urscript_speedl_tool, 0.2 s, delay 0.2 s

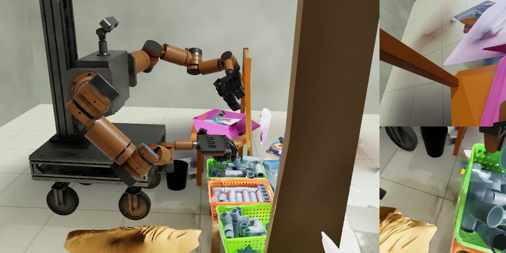R 142 793 1739, 0 86 52, -88 -25 41, 93, tips -89 -60 159, -145 -171 142, -108 -179 148, -37 -90 42, -19 -109 35. L 266 631 2116, 34 84 42, 55 19 -82, 57, tips -96 73 150, -108 132 156, -83 148 151, -37 90 43, -18 109 35. Camera 973, 0 34 94, 100 0 0

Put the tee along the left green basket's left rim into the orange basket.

speedl(in_tool([0.039, -0.094, -0.127, 0.94, 0.37, -0.19]), a=5) # right
rq_move(98) # right
set_thumb([0.000, 0.000, 0.000]) # right
set_index([0.000, 0.000, 0.000]) # right
set_middle([0.000, 0.000, 0.000]) # right
set_ring([0.000, 0.000, 0.000]) # right
set_little([0.000, 0.000, 0.000]) # right
speedl(in_tool([0.000, 0.000, 0.000, 0.00, 0.00, 0.00]), a=5) # left
rq_move(160) # left
set_thumb([0.000, 0.000, 0.000]) # left
set_index([0.000, 0.000, 0.000]) # left
set_middle([0.000, 0.000, 0.000]) # left
set_ring([0.000, 0.000, 0.000]) # left
set_little([0.000, 0.000, 0.000]) # left
